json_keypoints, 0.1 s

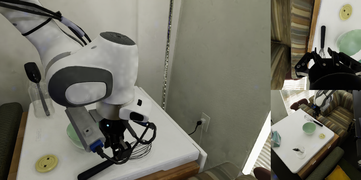R 621 -91 88, 6 12 -99, 37 92 14, 54. Camera 328 -347 492, 75 48 -45, 55 -83 4
{"arm": {"points": [613.5, -105.3, 207.1, 607.1, -124.6, 83.1, 634.8, -56.6, 93.3]}}

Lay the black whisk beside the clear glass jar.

{"arm": {"points": [610.1, -101.2, 207.6, 602.0, -117.6, 83.4, 632.0, -50.6, 94.8]}}
